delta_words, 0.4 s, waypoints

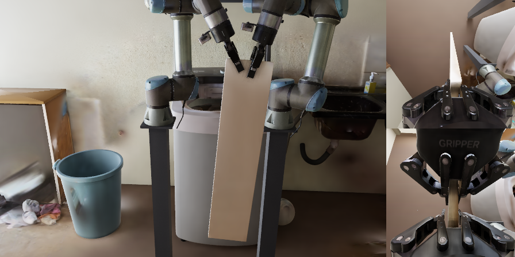R 212 251 1210, -28 96 2, 8 0 100, 35. L 171 230 1214, 47 88 -3, 8 0 100, 21. Camera 600, 0 36 93, 100 0 0

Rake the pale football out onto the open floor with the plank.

R tipaway 0 close 35 L right 0 tipaway 0 close 21
